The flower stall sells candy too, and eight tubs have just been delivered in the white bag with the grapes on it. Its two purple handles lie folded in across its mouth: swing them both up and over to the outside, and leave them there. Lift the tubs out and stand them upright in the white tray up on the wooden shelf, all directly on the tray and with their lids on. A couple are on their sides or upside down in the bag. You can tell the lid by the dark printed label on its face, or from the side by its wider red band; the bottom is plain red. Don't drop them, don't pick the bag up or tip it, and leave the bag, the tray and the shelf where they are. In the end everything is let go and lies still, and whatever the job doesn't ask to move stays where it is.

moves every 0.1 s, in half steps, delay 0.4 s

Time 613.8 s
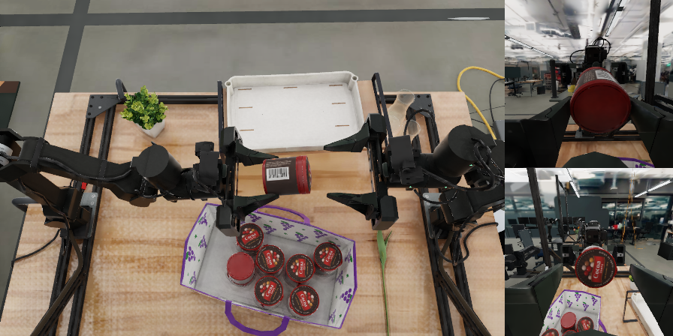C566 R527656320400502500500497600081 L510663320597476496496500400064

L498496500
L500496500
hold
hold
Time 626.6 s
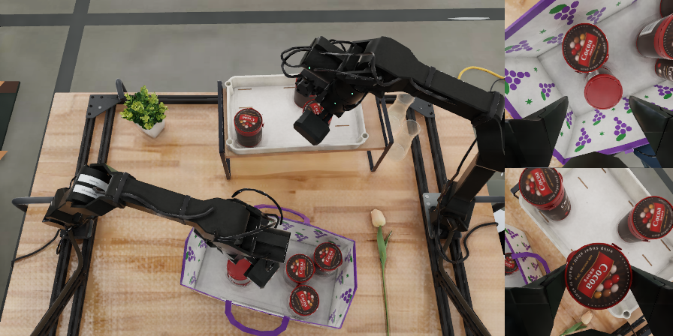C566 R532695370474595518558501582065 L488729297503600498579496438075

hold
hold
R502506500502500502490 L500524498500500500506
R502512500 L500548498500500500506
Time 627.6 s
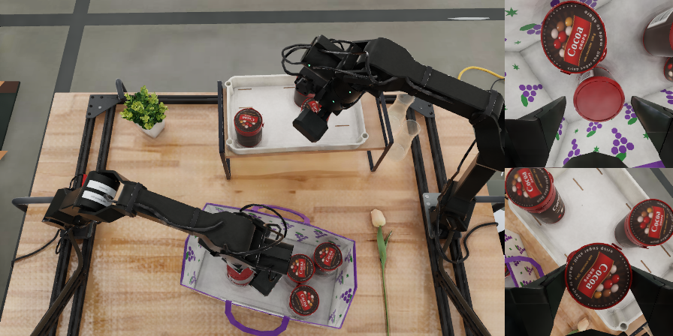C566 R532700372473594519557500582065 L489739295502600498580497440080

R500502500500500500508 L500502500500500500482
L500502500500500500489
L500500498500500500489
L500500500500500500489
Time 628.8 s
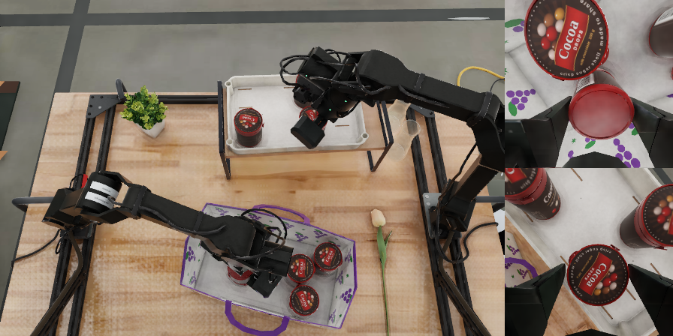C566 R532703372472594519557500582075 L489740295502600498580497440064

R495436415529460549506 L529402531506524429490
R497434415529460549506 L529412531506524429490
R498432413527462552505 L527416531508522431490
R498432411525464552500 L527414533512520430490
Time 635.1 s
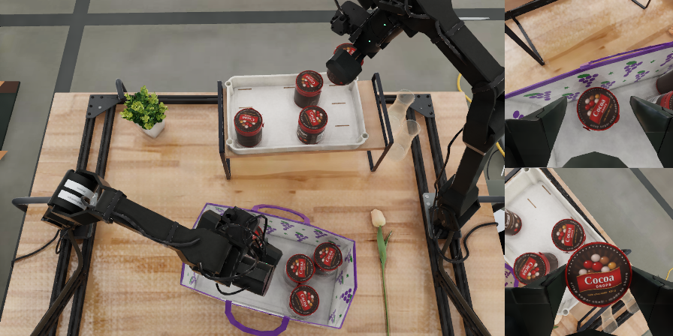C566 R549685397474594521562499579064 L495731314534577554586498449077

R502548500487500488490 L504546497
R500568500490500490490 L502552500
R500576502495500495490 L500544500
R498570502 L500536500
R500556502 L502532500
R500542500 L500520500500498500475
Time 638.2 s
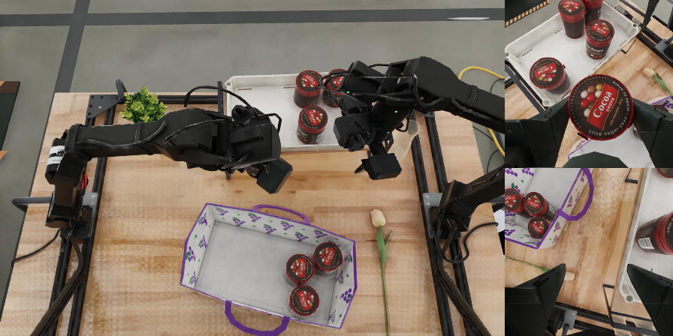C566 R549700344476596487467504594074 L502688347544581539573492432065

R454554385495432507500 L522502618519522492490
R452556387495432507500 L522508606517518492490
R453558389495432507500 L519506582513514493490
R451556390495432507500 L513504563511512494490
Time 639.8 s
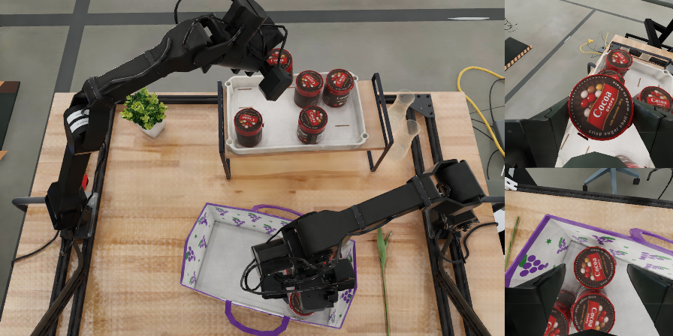C566 R524730277506591460401500485074 L512686395565568533548496413065

R502550498 L507560505493500516490
R500544500 L509580504490500520490
R500536500 L505578505493500514490
R498532500 L502564502
R500520500500500500472 L502546500
R500510500500500500472 L502534502
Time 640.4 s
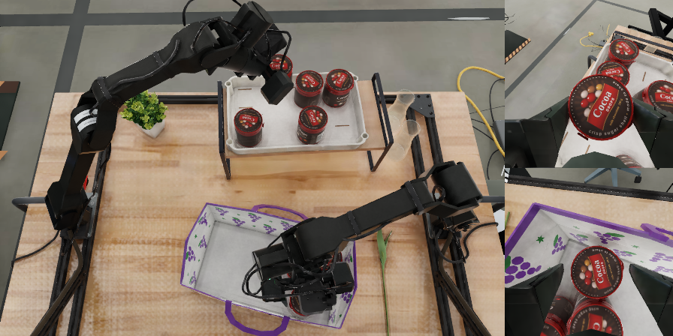C566 R525738277506591460401500485080 L513694396560574531549497413065

R500502500500500500483 L500520500500500500514
R500500500500500500490 L500510500500500500511
R500500500500500500490 L500502498500500500508
R500502500500500500490
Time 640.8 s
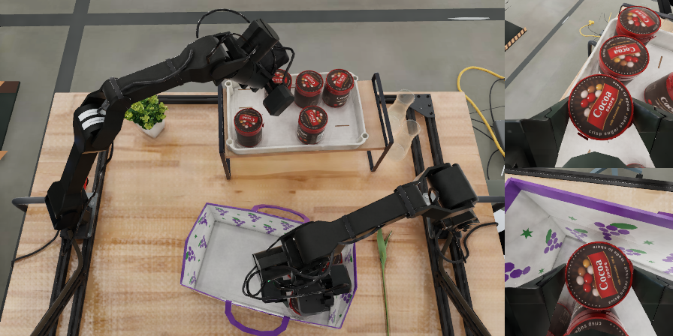C566 R525744277506591460401500485067 L513706396557577530549497413065

hold
hold
R502466502 L498468500
R502428502 L498436498
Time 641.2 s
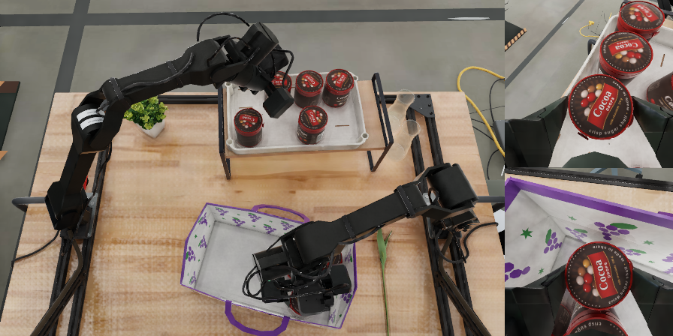C566 R525744277506591460401500485064 L513707396557576530549497413075

R503388504500502500490 L492408473503504493500
R504370507500506500490 L489404447504508489500
R510374541502526500490 L485446407498512502500
R517386570504544499490 L477484380493516516500
R520416598504562499490 L476508366493518516500
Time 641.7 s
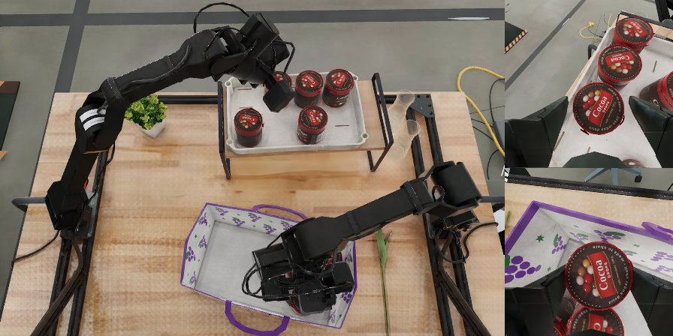C566 R525735277506591460401500486064 L512699396558576530549497413075

R525438609504572499490 L477510370496516509500
R526454615505576497490 L485516370497516505500
R526454615505574497490 L493524369497518505500
R527452613504574497490 L504540372497518505500
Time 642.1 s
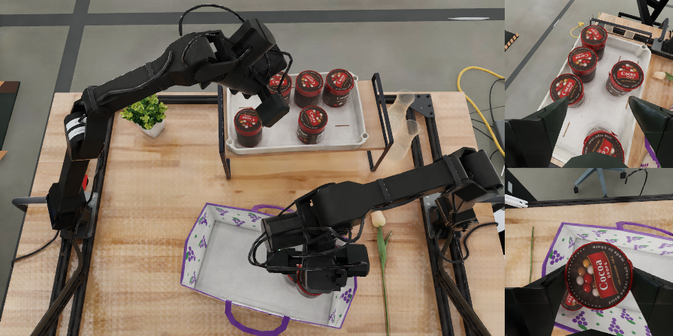C566 R527711287498592461400501507064 L509689376558578523540497408075

R527454613502574500490 L511548377497518507500
R527454613502574502490 L523560385497518507500
R526454615502574502490 L530566390497516505500
R527452613500574502490 L538576398499516504500
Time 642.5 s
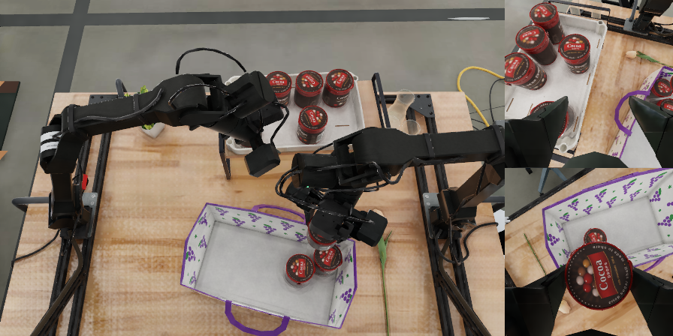C566 R533701310482594471417502556064 L507692350557581514529497404075

R527452613501574504490 L540578400499516506500
R527452613501574506490 L541578402499516506500
R527452613499574506490 L541578402499516504500
R529452610500574510490 L539568410501514504500
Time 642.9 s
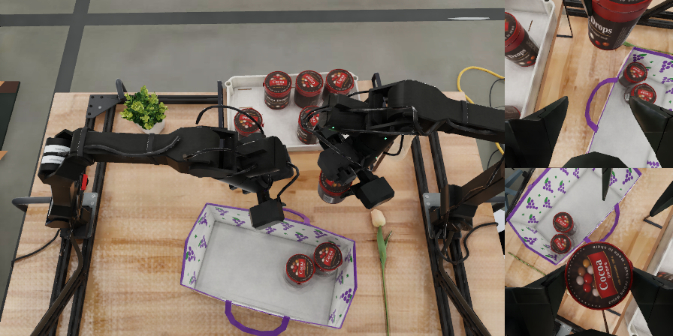C566 R539692333471594485456500590064 L511704327555583506517496402075

R527452611500574512490 L535562421501514504500
R523474593500568508490 L526548439499510504500
R518498578499560504490 L521536453498508502500
R509528543498544502490 L511518475
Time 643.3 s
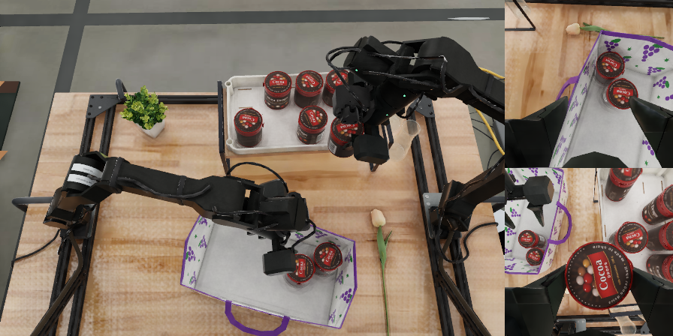C566 R545683355464593503506499600064 L519720307552585500505497400075

R504546522499530504490 L503506493
R501532506498514502490
R500508502
R500496500
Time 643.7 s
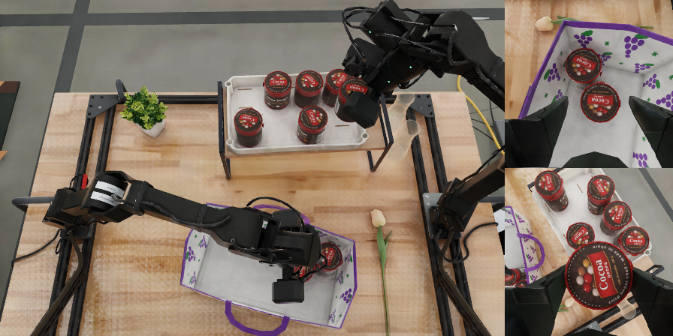C566 R549680372466592520549500587063 L524730296550586496499497400075

hold
hold
hold
R500522502502500502490 L502522498500500500506
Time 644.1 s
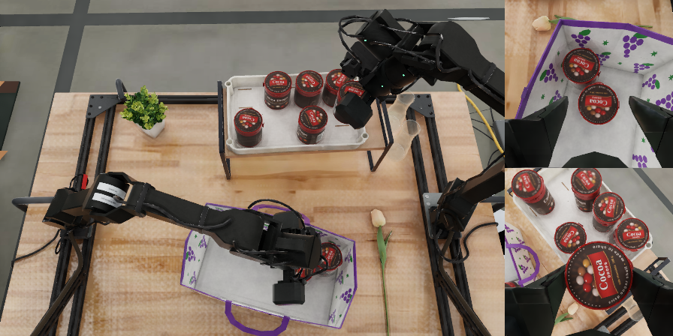C566 R550685373467592522558501582063 L524730296550586496499497400075

R503548504 L501544494502500500506
R500568502 L500550498
R498574500 L500542498
R498568500 L502534500
R500558502 L502532502
R500542500 L500520502500498500472
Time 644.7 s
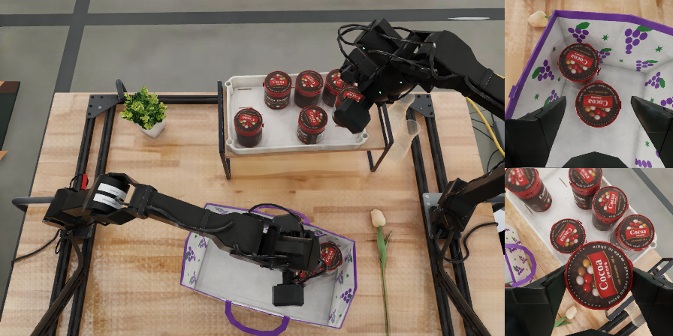C566 R550691373467591523558500582063 L524735295550586496498497400080

R500534500 L500510502500498500472
R500518500500500502514 L500504502500500500482
R500508500500500502513 L500502500500500500489
R500502500500500500510 L500502500500500500489
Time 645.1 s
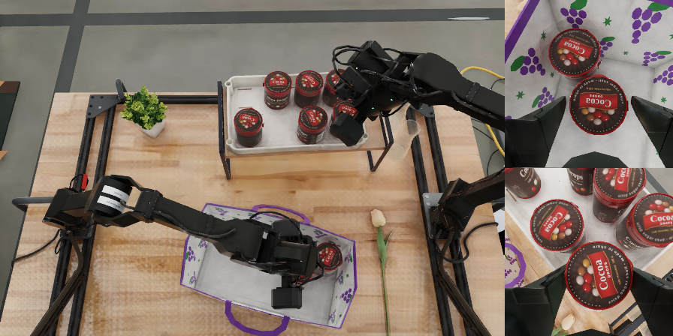C566 R550704373467591523558500582063 L524742295550586497498497400075

L500502502500500500489
hold
hold
hold
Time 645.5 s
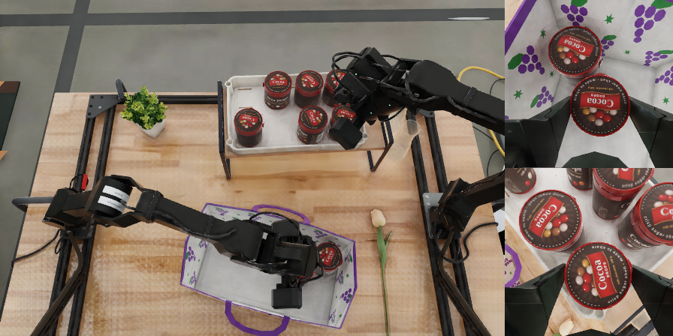C566 R550707374466591524558500582074 L524742295550586497499497400065

R500466500 L498468500
R502432498 L496436501
R509420474494516499500 L493398507
R516428450483532497500 L493374514500496498490
R522476428476546495500 L484376540500492498490
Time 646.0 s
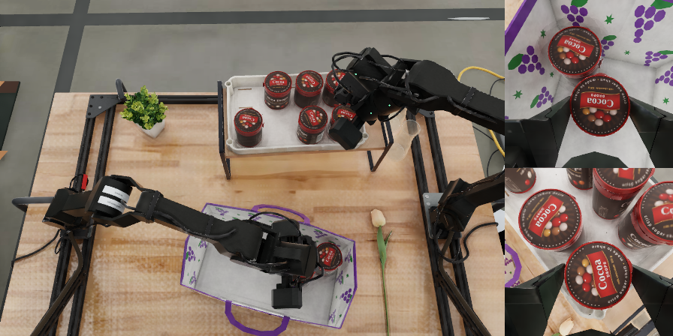C566 R550706374466591524558500582075 L524742295550586497499497400065

R525518421474552493500 L478384562499486496490
R524542411472558492500 L474396583501482496490
R525544403470564494500 L471400588501482494490
R515544405476562493500 L470402590500482488490
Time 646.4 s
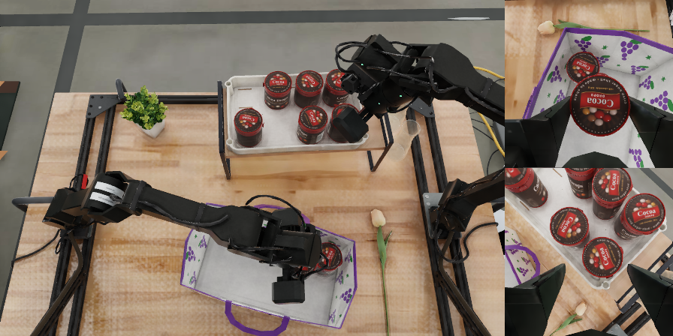C566 R552693367471593522569505573075 L523722297550586497500497400065

R506540413480560494500 L470404590499482486490
R498534423487552495500 L468408592499482484490
R494532432491550494500 L467412595501480484490
R485534428494552491500 L467424605503478483490
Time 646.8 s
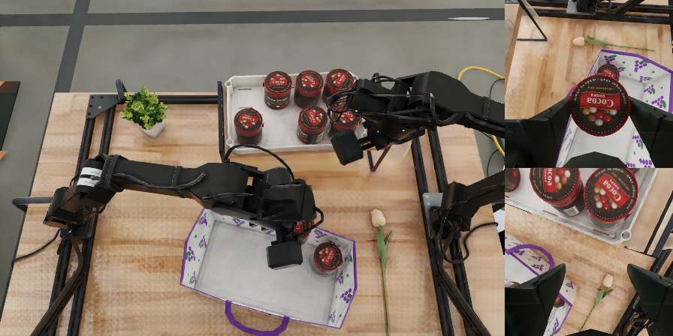C566 R557700346485598513594511531075 L518699315554584504513497401065

R480536422496558491500 L466436611501480485490
R468538413502566489500 L461452618502480491490
R457540409504568489500 L460466621504478497490
R455538413505564493500 L460484623502478500490
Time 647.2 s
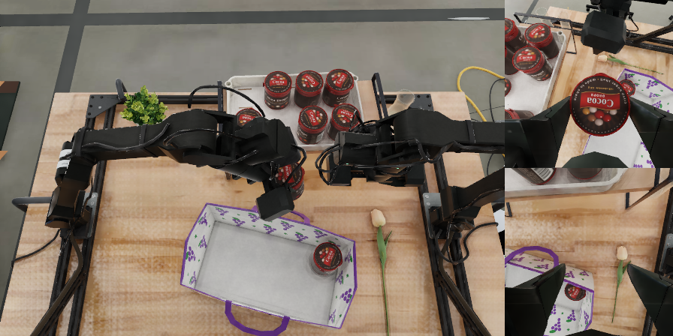C566 R555706332492599512600508500075 L513684331561578511525494403065

R457536421502560500500 L459496627502478502490
R464548434505556497500 L461516627501480506490
R468562443506554491500 L462524620500482508490
R483562469509540486500 L465532607498484509490
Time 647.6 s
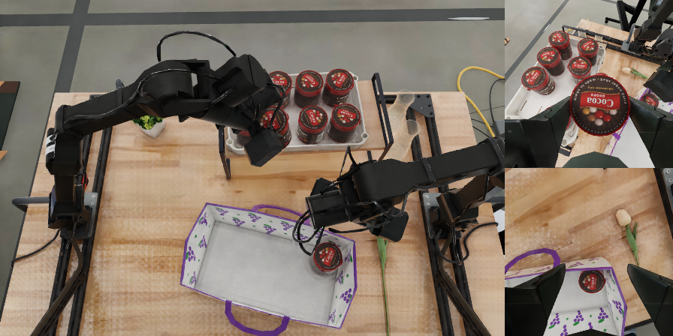C566 R548714314504599515590502457075 L506675355562575522539495408065

R493558485511526483500 L469530594497486507490
R499532496508510488500 L476520572498488502490
R500510500 L483516557500490500490
L492508528
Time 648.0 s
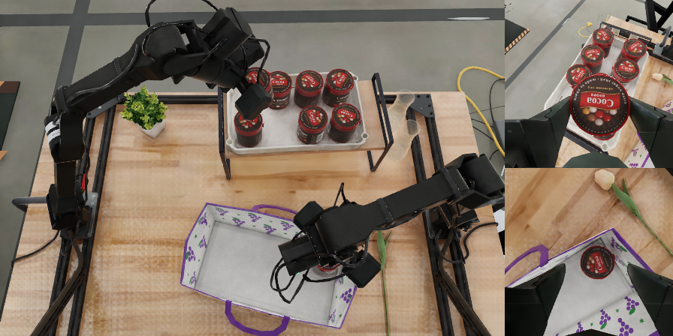C566 R540724302514598516568503426075 L498679380555578530551496414065

L496500509
hold
L500496500
L500496500
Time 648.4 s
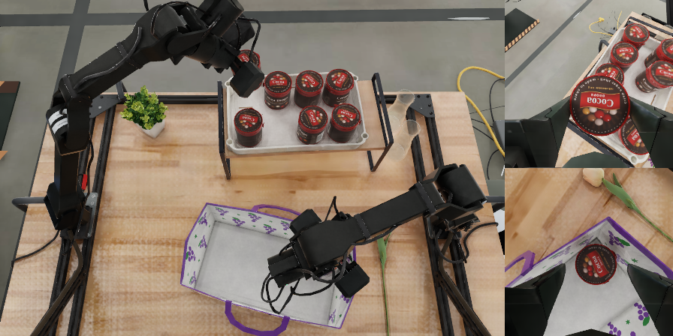C566 R540730301522596519562502422075 L493684394551579533558496419065

L500494500
hold
hold
hold
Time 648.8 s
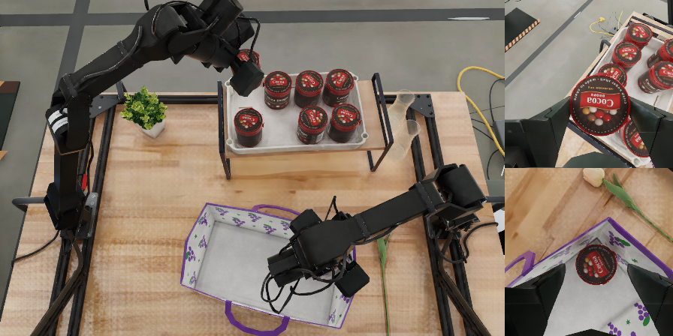C566 R540730301522596519562502422075 L493684394551579533558496419065

hold
R502522500502500498500 L500520500497502507490
R504542501503502493500 L500538500493502514490
R502546500501500494500 L503562504491500516490
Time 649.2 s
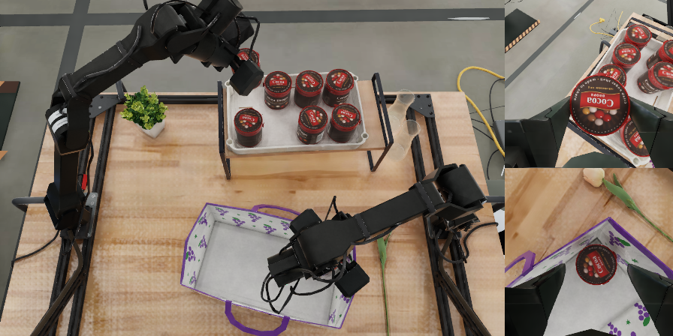C566 R540730301522596519562502422075 L493683394552579533558496419065

R500538500 L505578503491500514490
R500532500 L505576503494500509490
R498532500 L505564503
R500520498500500500477 L502546502
R500508498500500500477 L502534502
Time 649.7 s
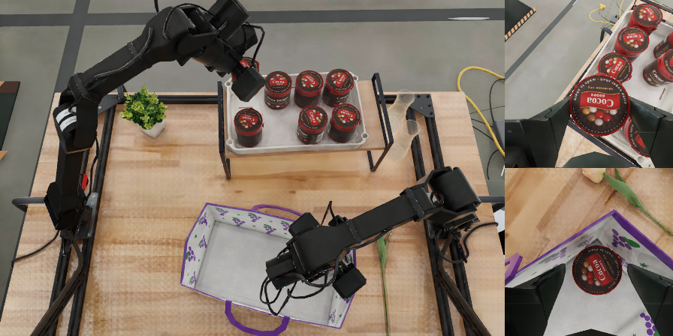C566 R540737301524595520562501422075 L493692394545585529558497418065

R500502500500502500486 L500518502500500498514
R500502500500500500489 L500508500500500500511
R500502500500500500489 L500504500500500500508
R500500498500500500489
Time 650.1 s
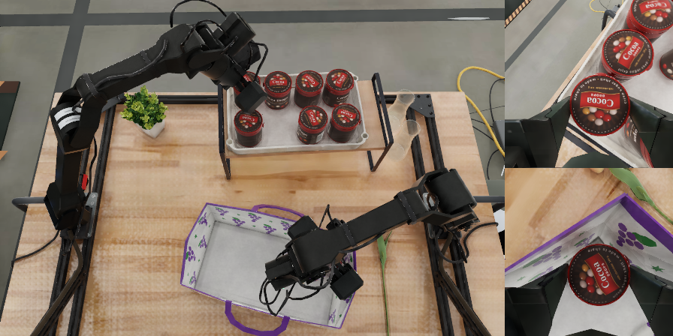C566 R540742301525595520562501422066 L493704394542586527558497418065

hold
hold
hold
R502464500 L498468498
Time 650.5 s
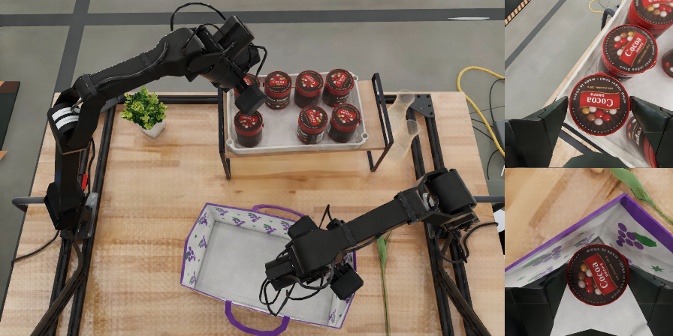C566 R540742301525595520562501422065 L493706394543586527558497418074

R502430502 L495436497
R499392504494498520490 L470430465505506493500
R497372505487494537490 L443448434506512489500
R489370527489474543490 L427470413507518486505
R479374547494454542490 L422474408509520484505
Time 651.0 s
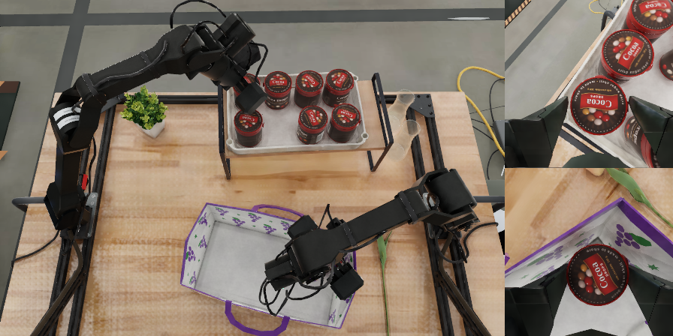C566 R540738301525595520562500422065 L493702394543586527558497418074

R475396565504438530490 L417482407509520484505
R471416569508432521490 L419482404509520484500
R472432573511430514490 L419480404509520484500
R472432573511428512490 L419480404509520484500
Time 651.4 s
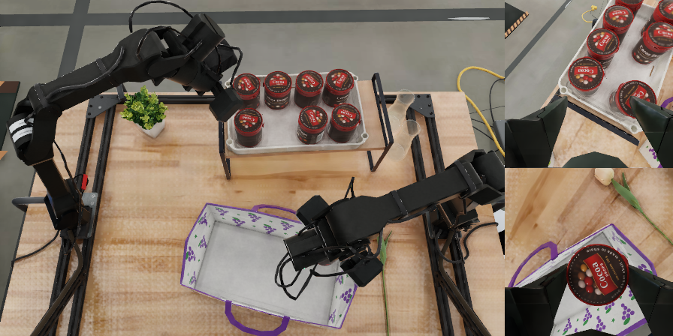C566 R539714304501599515569510429065 L482691381552581526550496414077

R471434576513428512490 L427482415507516484500
R471438576515428511490 L436484426505514487500
R471442577520430510490 L449488443504512489500
R470446580524430509490 L460488455502508491500
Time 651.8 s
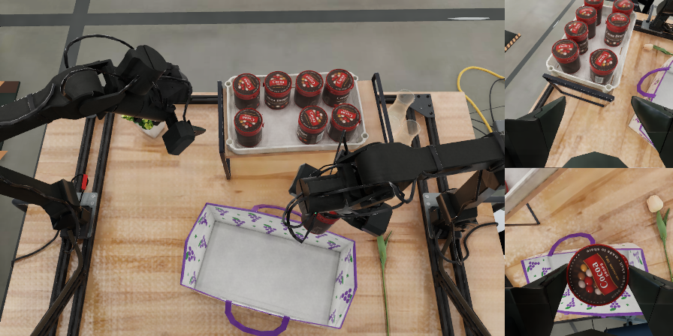C566 R534698319481597514592522468065 L466687362565573523537497407080

R468452582530432508490 L479494478
R469456586534434507490 L494498493
R467464587538436504490
R466466585537436502490
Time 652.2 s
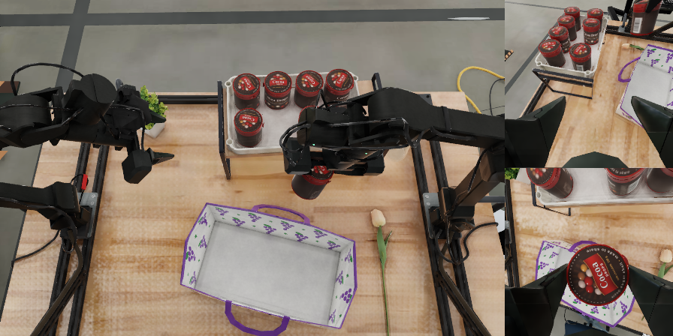C566 R528686334469594510594529519065 L454683348573566518526498404080

R466470585540438504490
R468470584540438508490
R474494571533444503490
R478516553527450494490
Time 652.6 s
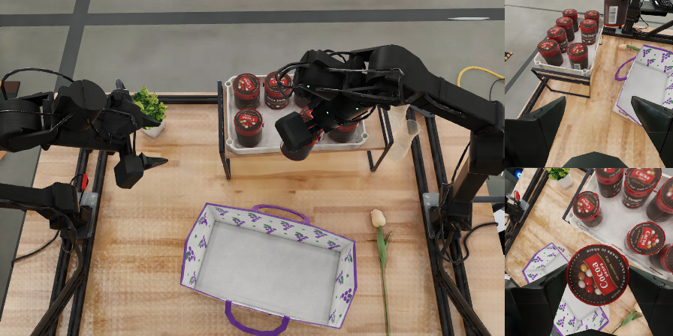C566 R521679352460591514573523564065 L453683346574565518526497403080

R487538527516464487490
R497546513511472483490
R501528504504486491490
R500508500
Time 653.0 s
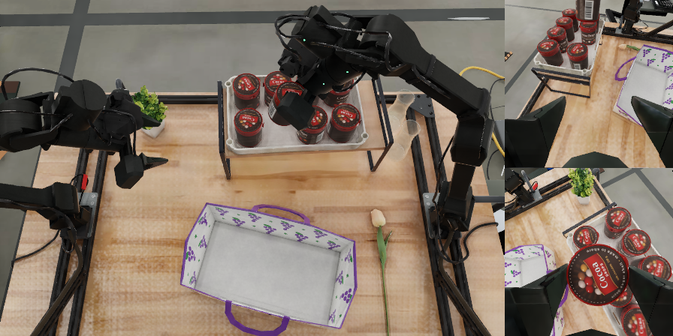C566 R515676369452586515540506592065 L453683346574565518526497403080

R500496500
hold
hold
hold
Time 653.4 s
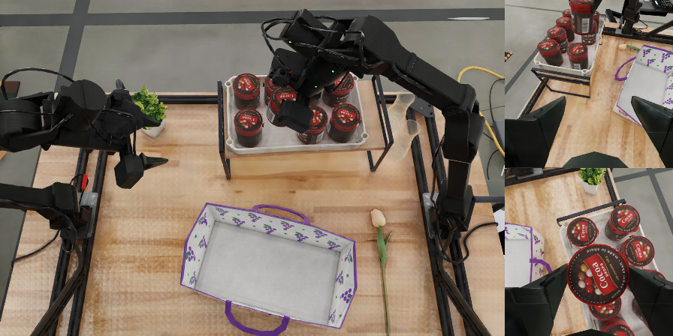C566 R514684371457589513524498597065 L453683346574565518526497403080

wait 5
R498518500496500493490
R496534501495500485490
R494564501492500481490
R492582502492500479490
R494580501493500487490
R498566502
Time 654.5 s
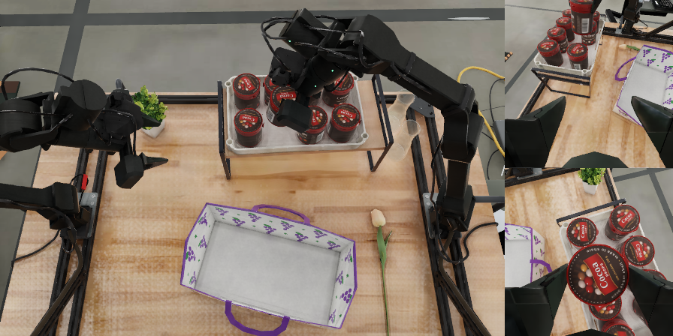C566 R514685371459590512524498597065 L453683346574565518526497403080

R498548502
R498536500
R500520498500500500514
R502510500500502500511
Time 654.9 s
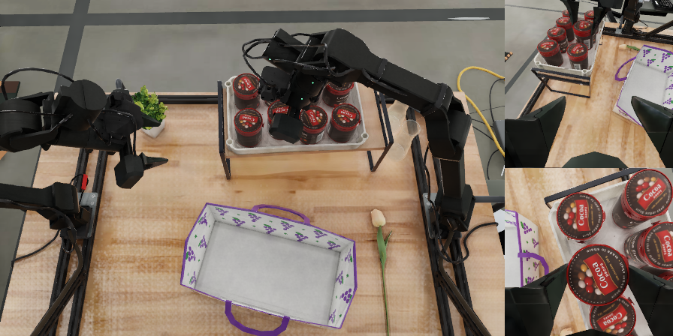C566 R513699371469595507524501597065 L453683346574565518526497403080

R500500500500500500508
hold
hold
hold
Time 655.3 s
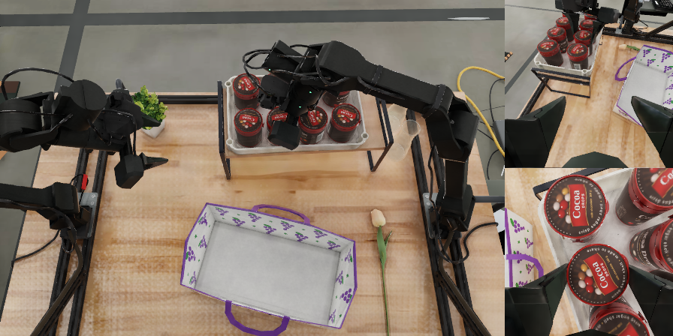C566 R513705372469595507524500597070 L453683346574565518526497403080

hold
R502472500
R504442497
R531428473505500513500
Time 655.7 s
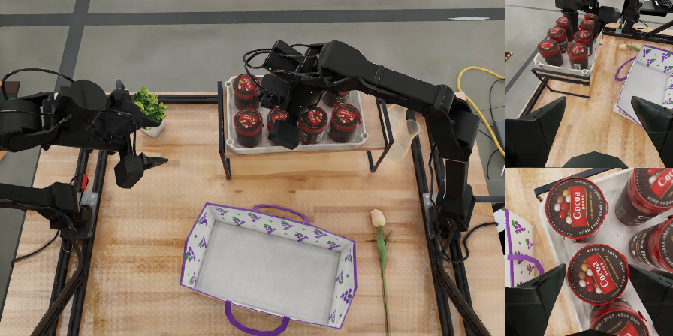C566 R513705372469595507524501597074 L453683346574565518526497403080

R557438449509498523500
R574452434511496532507
R585462427512496536507
R588470424510496537505
R586470423508494537500
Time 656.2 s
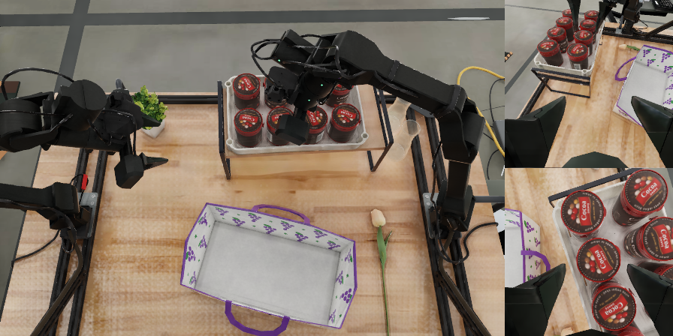C566 R517695368464593509524500597074 L453683346574565518526497403080

R578474431505496532500
R569476441504496528500
R554480454503498522500
R542486465504498518500
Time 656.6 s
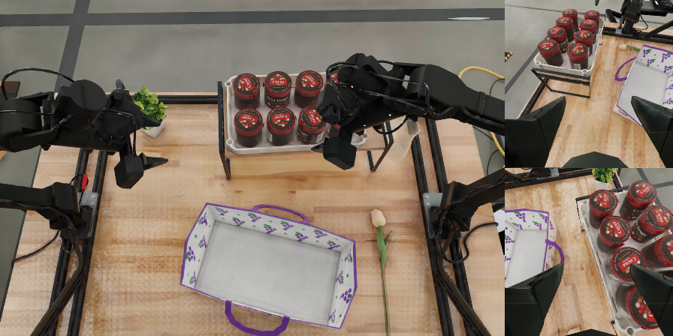C566 R533687354442580514521498598081 L453683346574565518526497403080

R523492481502498510500
R507498494
hold
hold
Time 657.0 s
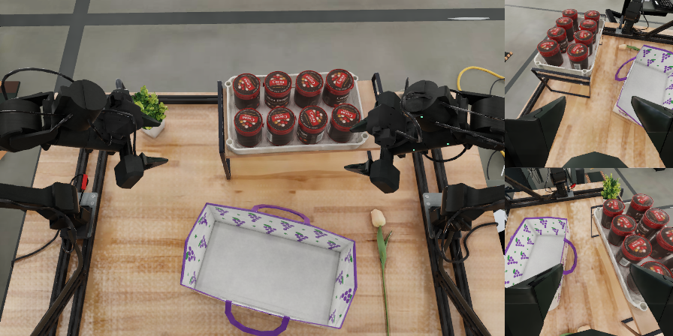C566 R547682342427567515519499598081 L453683346574565518526497403080

hold
hold
hold
hold
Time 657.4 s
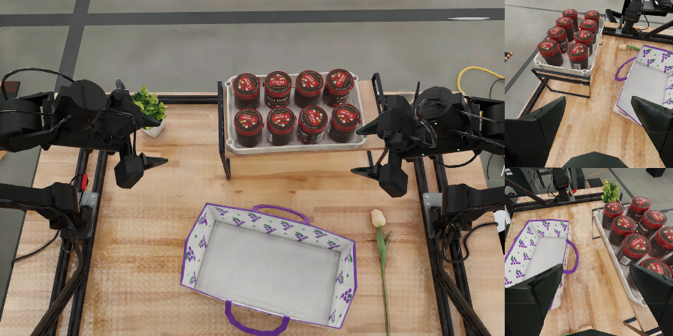C566 R548682341426566515519499598081 L453683346574565518526497403080

hold
hold
hold
hold
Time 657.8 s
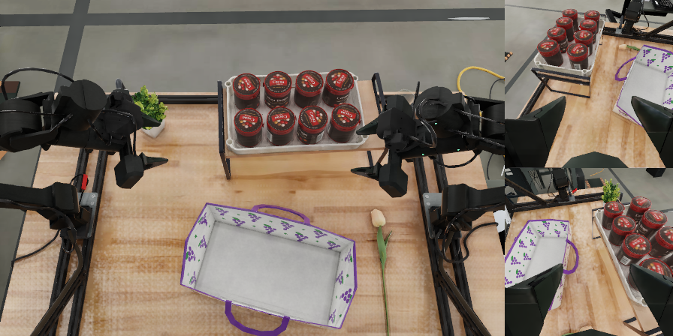C566 R548682341426566515519499598081 L453683346574565518526497403080

hold
hold
hold
hold
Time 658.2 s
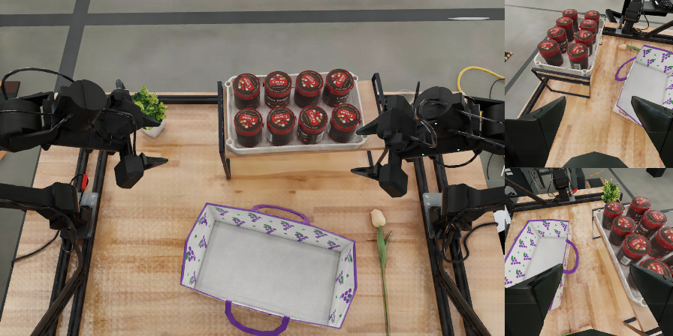C566 R548682341426566515519499598081 L453683346574565518526497403080

done
